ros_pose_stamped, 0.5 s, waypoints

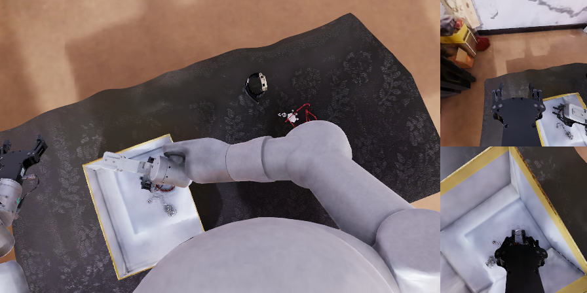R 336 151 41, 22 36 -91, 86 -52 0, 19. L 456 365 265, 78 -15 -60, -17 -99 2, 69. Camera 142 -6 1194, 17 -6 -98, -32 -95 0
right_pose: {position: {x: 0.3356, y: 0.1512, z: 0.0408}, orientation: {x: -0.851, y: -0.480, z: -0.188, w: 0.105}}
right_gripper: {position: 0.0189}
left_pose: {position: {x: 0.4559, y: 0.3651, z: 0.2646}, orientation: {x: 0.892, y: -0.071, z: 0.443, w: 0.048}}
left_gripper: {position: 0.0694}

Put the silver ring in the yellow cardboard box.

right_pose: {position: {x: 0.3341, y: 0.1529, z: 0.0361}, orientation: {x: -0.849, y: -0.483, z: -0.187, w: 0.105}}
right_gripper: {position: 0.0362}
left_pose: {position: {x: 0.4561, y: 0.3649, z: 0.2647}, orientation: {x: 0.892, y: -0.071, z: 0.443, w: 0.048}}
